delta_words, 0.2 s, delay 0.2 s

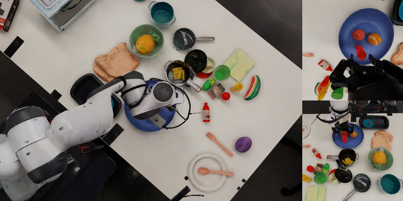R 48 1318 154, 1 100 2, -75 0 66, 64. Camera 1410, 0 99 12, 100 0 0

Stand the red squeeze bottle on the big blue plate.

R left 4 up 90 near 4 tipaway 0 close 1
